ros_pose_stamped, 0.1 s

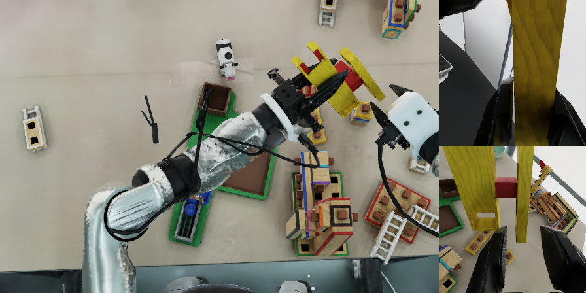R 360 -248 262, 82 38 -43, 55 -72 41, 33. L 380 -162 322, 55 -82 17, 83 50 -25, 21. Camera 78 5 928, 31 -1 -95, -2 -100 0
right_pose: {position: {x: 0.3595, y: -0.2485, z: 0.2623}, orientation: {x: 0.758, y: 0.371, z: 0.536, w: 0.009}}
right_gripper: {position: 0.0329}
left_pose: {position: {x: 0.3800, y: -0.1618, z: 0.3221}, orientation: {x: 0.229, y: 0.602, z: -0.443, w: 0.623}}
left_gripper: {position: 0.0207}

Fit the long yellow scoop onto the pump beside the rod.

right_pose: {position: {x: 0.3710, y: -0.2471, z: 0.2553}, orientation: {x: 0.766, y: 0.370, z: 0.525, w: 0.016}}
right_gripper: {position: 0.0327}
left_pose: {position: {x: 0.3797, y: -0.1617, z: 0.3219}, orientation: {x: 0.229, y: 0.603, z: -0.443, w: 0.623}}
left_gripper: {position: 0.0000}
